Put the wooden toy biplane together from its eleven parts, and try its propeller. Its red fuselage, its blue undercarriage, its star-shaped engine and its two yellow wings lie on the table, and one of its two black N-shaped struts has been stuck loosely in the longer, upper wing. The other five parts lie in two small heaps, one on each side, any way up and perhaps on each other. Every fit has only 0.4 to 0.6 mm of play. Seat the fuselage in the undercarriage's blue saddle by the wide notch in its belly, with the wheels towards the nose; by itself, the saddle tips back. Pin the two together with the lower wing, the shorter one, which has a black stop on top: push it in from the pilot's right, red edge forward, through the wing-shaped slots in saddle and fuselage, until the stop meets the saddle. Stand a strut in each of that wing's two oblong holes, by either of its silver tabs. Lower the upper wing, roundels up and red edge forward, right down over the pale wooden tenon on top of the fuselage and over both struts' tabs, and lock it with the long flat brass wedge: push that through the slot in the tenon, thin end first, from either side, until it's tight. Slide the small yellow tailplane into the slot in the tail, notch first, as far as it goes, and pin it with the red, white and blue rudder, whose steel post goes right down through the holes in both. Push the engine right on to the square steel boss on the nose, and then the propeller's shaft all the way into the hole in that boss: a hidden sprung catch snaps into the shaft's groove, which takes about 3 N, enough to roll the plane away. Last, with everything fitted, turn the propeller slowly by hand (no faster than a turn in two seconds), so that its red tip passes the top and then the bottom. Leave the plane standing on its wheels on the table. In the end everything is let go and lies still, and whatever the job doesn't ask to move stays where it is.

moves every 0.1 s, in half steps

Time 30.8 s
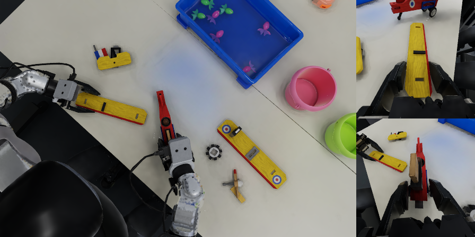C583 R492714266471558576595514526045e497686188 L443727289583551477473500404044e399666277

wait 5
R494502500 L497478492500498500490
R491502499 L494458483500494500490
R491502499 L492462454498488501490
R492498501 L491480429497482499490
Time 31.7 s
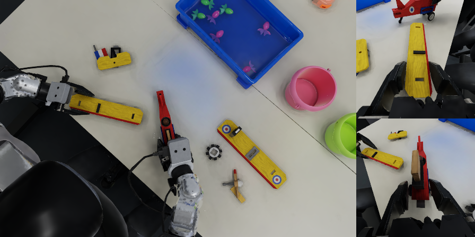C583 R492715265471558576595514526045e497686188 L440722285583553483479500402044e395658277

R494498502 L489490425497482497490
R494498502 L494488426499482498490
R494498502 L498486424501480497490
R496498501 L501486427501482497490
